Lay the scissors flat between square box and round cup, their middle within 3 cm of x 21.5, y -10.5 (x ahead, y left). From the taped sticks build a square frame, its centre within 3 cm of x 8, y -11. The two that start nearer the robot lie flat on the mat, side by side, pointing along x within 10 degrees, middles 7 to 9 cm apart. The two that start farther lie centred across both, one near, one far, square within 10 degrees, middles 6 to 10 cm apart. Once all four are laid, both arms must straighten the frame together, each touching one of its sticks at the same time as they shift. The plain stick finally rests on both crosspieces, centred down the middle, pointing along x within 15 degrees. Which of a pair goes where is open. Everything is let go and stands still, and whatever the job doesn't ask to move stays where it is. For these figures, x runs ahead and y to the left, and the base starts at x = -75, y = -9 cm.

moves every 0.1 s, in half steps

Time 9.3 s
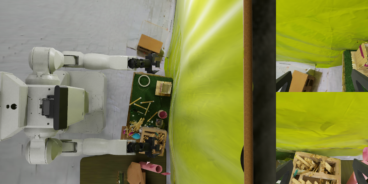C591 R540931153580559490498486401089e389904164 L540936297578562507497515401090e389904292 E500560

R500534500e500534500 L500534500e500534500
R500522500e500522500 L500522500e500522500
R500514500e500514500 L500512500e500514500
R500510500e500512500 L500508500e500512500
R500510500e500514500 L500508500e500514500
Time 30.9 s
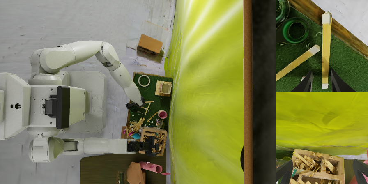C591 R541938153580559490498486401089e389912164 L505999231499600499452500588021e447892306 E500560

L496510502502500500473
L494510504502500500486
L492510506
L492510506
L492510504
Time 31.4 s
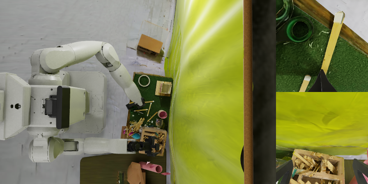C591 R541938153580559490498486401089e389912164 L506999230500600500452500588000e447892306 E500560

L492510502
L492510502
L492510504
L492510504
L492510506
L492510504
L492510502
L492510502
L492510504
L492512504
L492510504
L492510504
L492510504
L492510502
L492510504
L492510504
L492504504
L492498502
L484492500500508502514
L478486500500514502514
L472486498500524500527
L470490497500530500516
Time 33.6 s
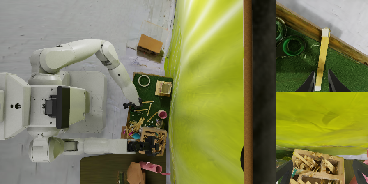C591 R541938153580559490498486401089e389912164 L499997230499600500463500593024e447891309 E500560

L478496498500524500508
L488500498498514500500
L498500498498506500500
hold
hold
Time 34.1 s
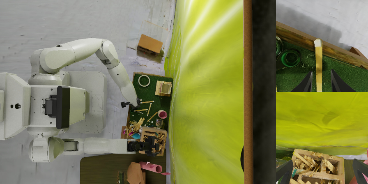C591 R541938153580559490498486401089e389912164 L497996229498600499472500596028e447890311 E500560

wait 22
L500508500500502498500
L502510498
L500514498
L500514498
L500516500
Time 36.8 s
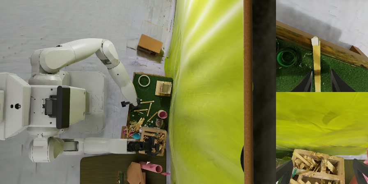C591 R541938153580559490498486401089e389912164 L498998230499600500472500596028e447890311 E500560

L498516496
L498516496
L498516496
L498514496
L500500500
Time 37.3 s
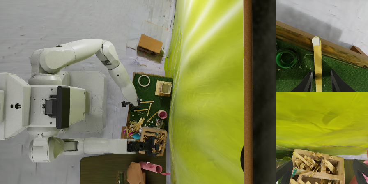C591 R541938153580559490498486401089e389912164 L498999230499600500473500596028e447891310 E500560

hold
hold
hold
L500508500
L500510500
L500508498502500500481
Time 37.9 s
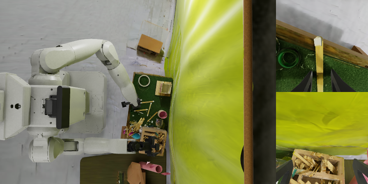C591 R541938153580559490498486401089e389912164 L498999230499600499473501596023e447891310 E500560

L500506500502500500481
L500506500500500500491
L498506502
L498506502
L498506500
L498506500
L498506500
L500504500
L500506502
L498506502
L498506502
L498506502
L498504502
L498506502
L500506500
L500504500
L498504502
L498506502
L498506502
L500504500
L498504502
L498504502
L500504502
L498504498
L498504498
L498492500
L500482500
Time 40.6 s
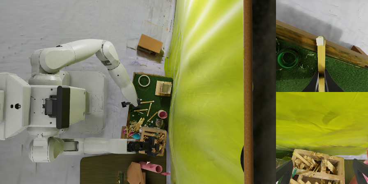C591 R541938153580559490498486401089e389912164 L498998229499600500473500596009e448890310 E500560

L512468504500504500500
L528460512500508500500
L558466523500518500500
L583474531498524498500
L589488533498524498500
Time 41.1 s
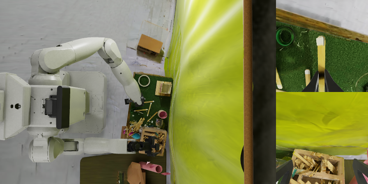C591 R541938153580559490498486401089e389912164 L507992233498600499487501599009e452886312 E500560

L585496533500522498500
L564508525502518498500
L548514511500516498500
L524514496498510500500
L506514492
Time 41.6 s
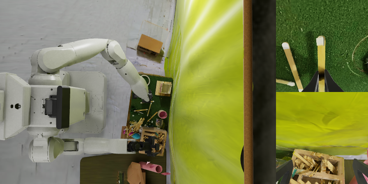C591 R541938153580559490498486401089e389912164 L519995240500600500499500600009e458883309 E500560

L502506494
L500504496
L500502496
L500502496
L500500496
L500500494
L500502496
L500502496
L500500496
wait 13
L500504500
L498504500
L500504500
L500506496
L498510492
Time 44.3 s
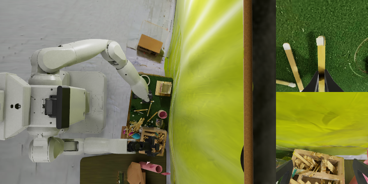C591 R541938153580559490498486401089e389912164 L519995239499600500499500600009e458883308 E500560

L496516488
L496520490
L496520496
L498518498
L500512500500498498516
